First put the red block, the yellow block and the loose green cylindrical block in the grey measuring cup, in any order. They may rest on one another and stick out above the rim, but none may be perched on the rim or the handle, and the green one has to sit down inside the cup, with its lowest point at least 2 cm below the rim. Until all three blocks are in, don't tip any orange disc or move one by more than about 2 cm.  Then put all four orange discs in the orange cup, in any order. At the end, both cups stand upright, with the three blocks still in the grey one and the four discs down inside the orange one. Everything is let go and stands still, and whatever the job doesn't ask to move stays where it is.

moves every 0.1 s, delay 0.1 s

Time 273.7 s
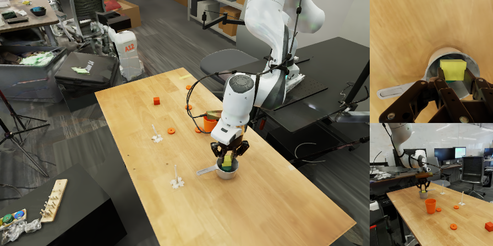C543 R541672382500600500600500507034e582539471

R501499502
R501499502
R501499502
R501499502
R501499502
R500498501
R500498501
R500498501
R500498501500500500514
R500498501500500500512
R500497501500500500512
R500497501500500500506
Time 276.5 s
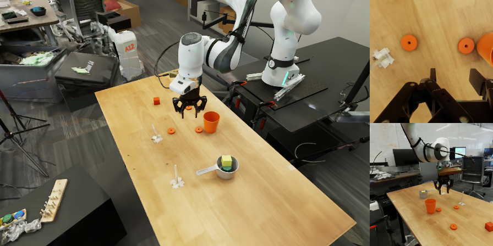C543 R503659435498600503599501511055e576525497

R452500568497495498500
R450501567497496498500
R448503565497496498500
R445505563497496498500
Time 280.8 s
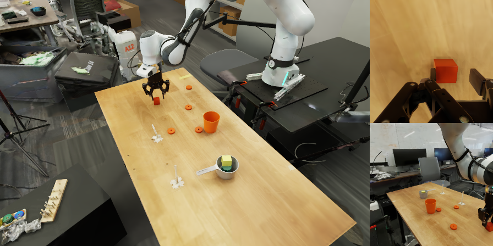C543 R463680494504600499598497519055e554546518

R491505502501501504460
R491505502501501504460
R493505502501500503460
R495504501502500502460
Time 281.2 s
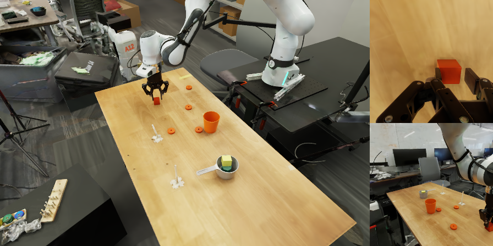C543 R462681494502600499598499518037e554546518

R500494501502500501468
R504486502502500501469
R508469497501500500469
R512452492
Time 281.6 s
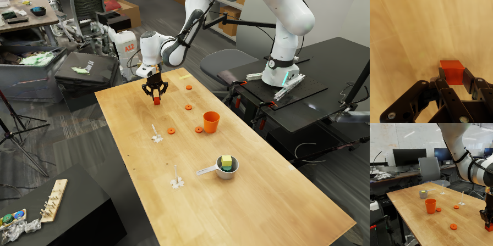C543 R461681494500600499598500518032e555546517

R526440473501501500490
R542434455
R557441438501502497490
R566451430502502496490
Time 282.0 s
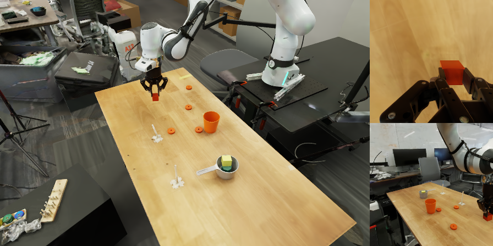C543 R462668485497600499598503518032e559539515

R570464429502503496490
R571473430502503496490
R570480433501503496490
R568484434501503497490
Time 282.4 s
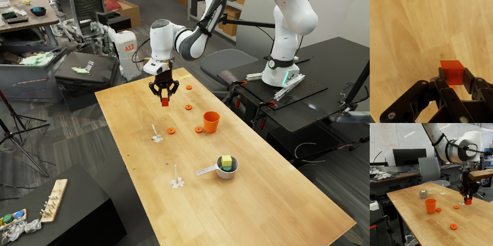C543 R478659460498600499599502516032e568530506

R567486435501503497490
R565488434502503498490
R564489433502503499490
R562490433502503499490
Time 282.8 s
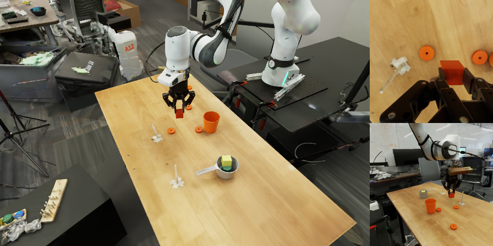C543 R496658436500600499599500513032e574527498

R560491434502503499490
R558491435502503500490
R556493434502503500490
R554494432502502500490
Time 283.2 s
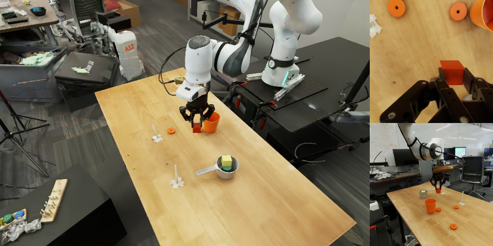C543 R514657413500600498599500510032e579527489

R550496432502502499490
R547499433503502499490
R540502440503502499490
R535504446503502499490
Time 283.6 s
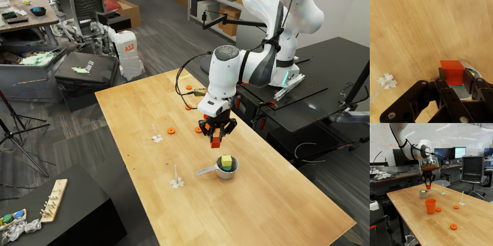C543 R531656392499600497600501508032e584529481

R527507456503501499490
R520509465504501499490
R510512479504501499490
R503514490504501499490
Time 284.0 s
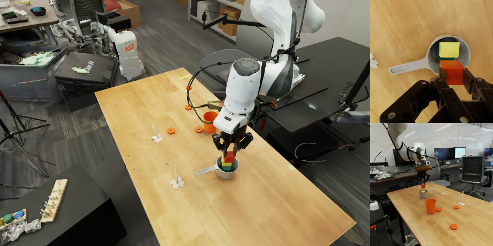C543 R541659378499600497600501507032e585534473

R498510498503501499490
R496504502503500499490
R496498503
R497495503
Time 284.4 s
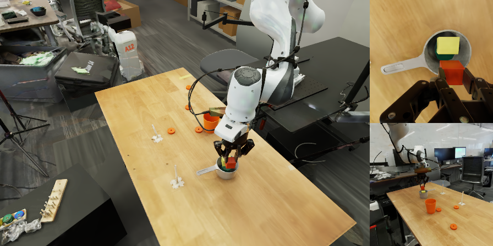C543 R542663375500600498600500507032e584537471

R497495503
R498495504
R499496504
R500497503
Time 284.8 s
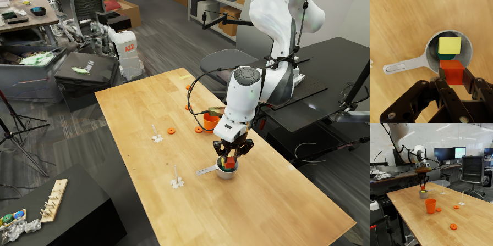C543 R541662376500600499600500507032e584537471

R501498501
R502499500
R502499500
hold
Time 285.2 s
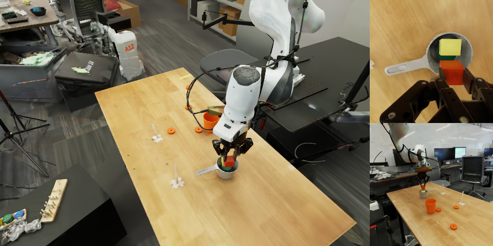C543 R541662376500600501600500507032e584537471

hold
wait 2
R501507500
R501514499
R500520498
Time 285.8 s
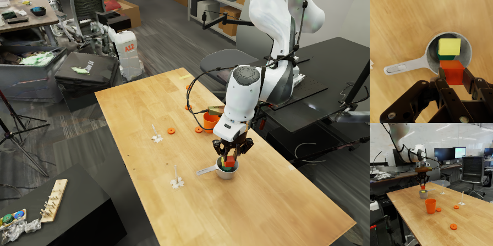C543 R541662376501600501600499507032e583538471

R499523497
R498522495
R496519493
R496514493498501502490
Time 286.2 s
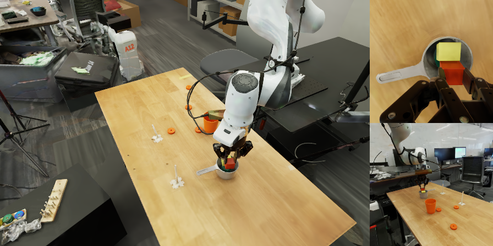C543 R542667378502600503600498508032e582540470

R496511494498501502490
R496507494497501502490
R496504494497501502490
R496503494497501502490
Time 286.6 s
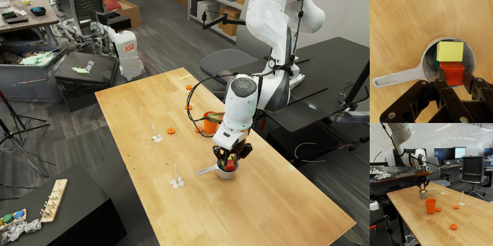C543 R542670378502600503600497508032e582542469

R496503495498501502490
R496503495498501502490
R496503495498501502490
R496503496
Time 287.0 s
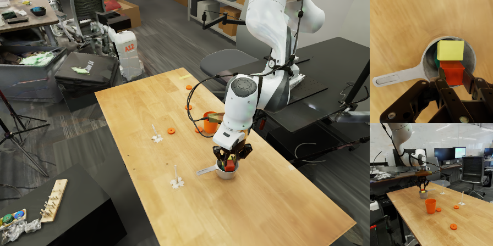C543 R542670377502600502600498507032e582542469

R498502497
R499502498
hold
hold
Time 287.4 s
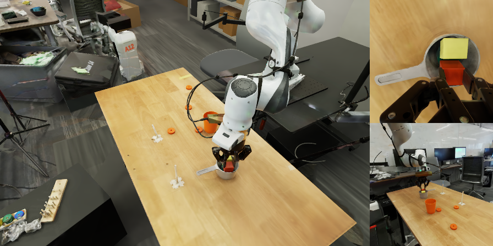C543 R541671376501600501600499507032e582542468

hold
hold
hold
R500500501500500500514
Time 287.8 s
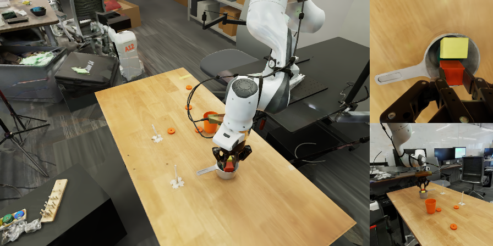C543 R541671376500600501600500507032e582542468

R500500501500500500512
R500500501500500500512
R500499500500500500505
R502492503
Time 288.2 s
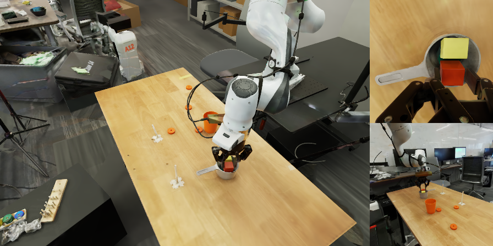C543 R541671376500600501600500507044e582542468

R504486505
R504474505
R505463506
R492461521500503499500
R480464538501506499500
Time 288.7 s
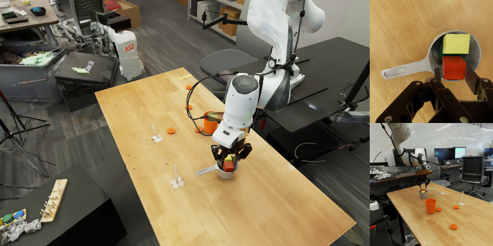C543 R540667375499600499600501506044e582540469

R465473558502511497515
R454481572502514497515
R449487579502517496513
R450489578501518496500
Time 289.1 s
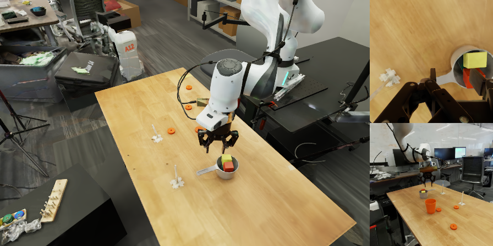C543 R526661387497600499600503495057e581535476

R452491576500520496500
R454492573500520497500
R455496571499520497500
R455499569499521498500
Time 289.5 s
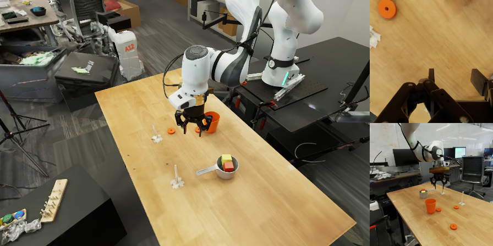C543 R506660409498600501597502474059e576533484

R458506564499520498500
R460512559498519498500
R468522547498516498500
R474532537498513498500
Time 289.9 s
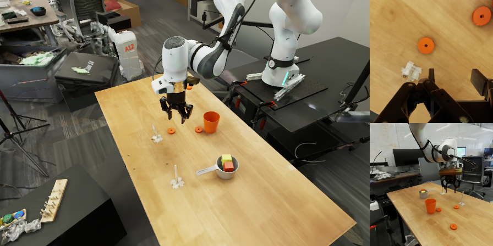C543 R490662430499600502590502455059e571534489

R484538521498510498500
R491540508498508498500
R496533499497506498500
R498526495497504498500
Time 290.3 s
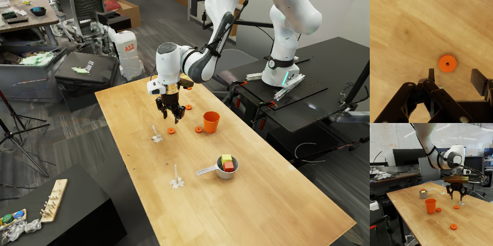C543 R484672439499600502585502447059e566539491

R499515495498503498500
R499506495498502499500
R499501496
R500499496
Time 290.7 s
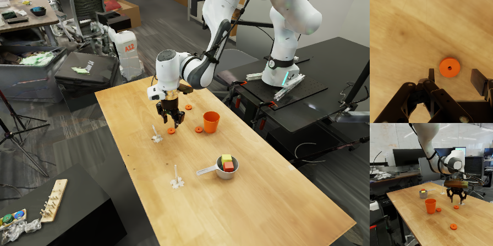C543 R484678439499600502584502445059e564542490

R501499497
R501499497
R502500498
R502500499
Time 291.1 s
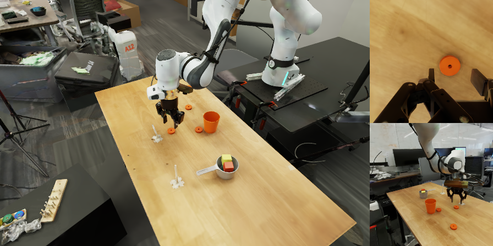C543 R483677438499600501583501445059e564542490

hold
hold
hold
R500506499
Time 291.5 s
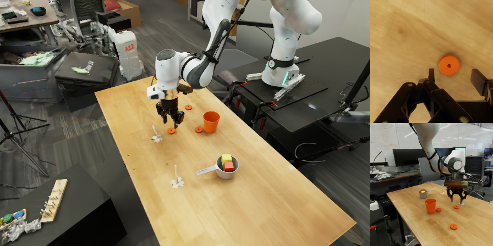C543 R483677438500600500583500444059e564543490

R499512499
R497518498
R495521497
R494520497
R494518497
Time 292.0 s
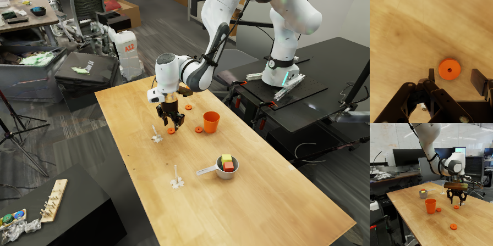C543 R484682438501600501583500444059e563545489

R497512499
R500508501
R500504501
R499501501
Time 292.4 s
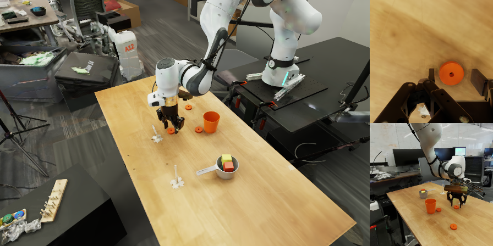C543 R484686438501600501583499444059e562548488

hold
hold
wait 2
R500500501500499500460
R500500502500499500460
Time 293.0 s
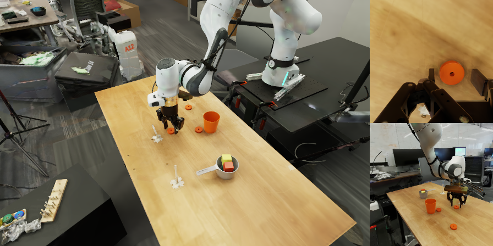C543 R484686438501600500583500444058e562548488

R500500502500499500460
R500500502500500500460
R503492503500500500464
R506483505500500500465
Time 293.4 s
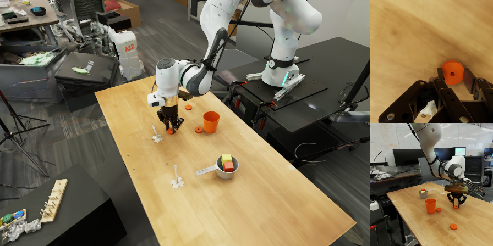C543 R483686438501600500583500445036e562548488

R508465505500501500465
R511448504
R524429505500502499490
R539417506501503498490
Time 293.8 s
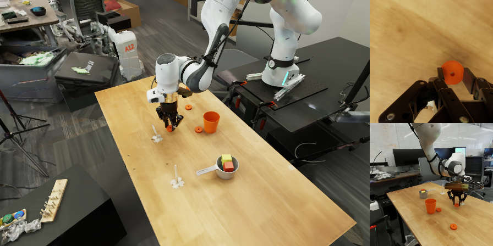C543 R482679438499600499583501445036e564543490

R565425508501505497490
R585437510502506497490
R598460512502506497490
R603477514502506497490
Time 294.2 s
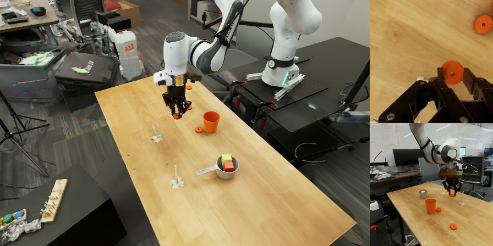C543 R494660437499600499582500443036e575528494

R595489514501506499490
R585495514501506500490
R568501512500505500490
R554504510500505500490
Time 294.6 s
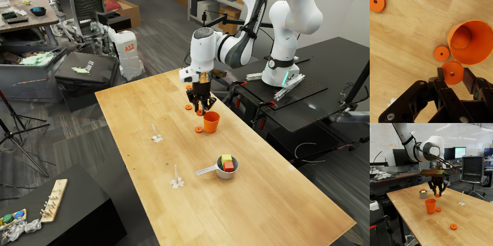C543 R520659439501600500580499440036e587518497

R535507508500504501490
R520509505500504501490
R511504503500503501490
R505500501
